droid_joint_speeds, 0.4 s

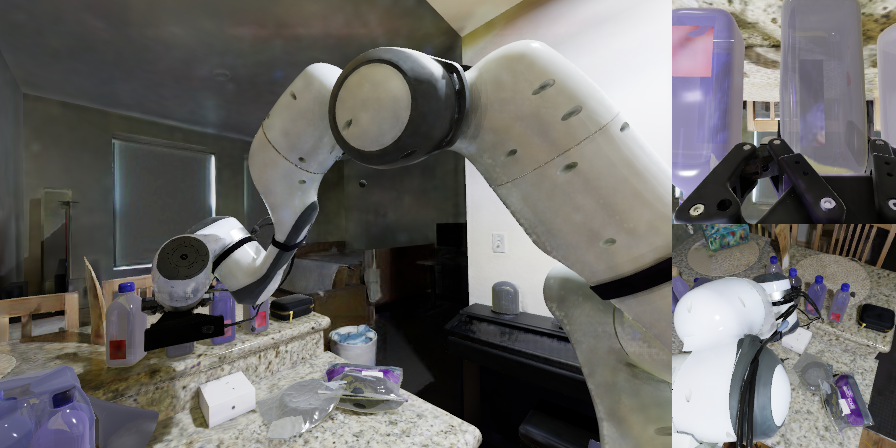R joints 42 34 -29 -95 -95 162 125, 791 213 222, 87 -20 -45, 22 97 0, 54. Camera 41 400 417, 72 -70 1, -70 -72 -2

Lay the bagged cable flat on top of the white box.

[0.00, 0.00, 0.00, 0.00, -0.03, -0.01, 0.03, 0.12]
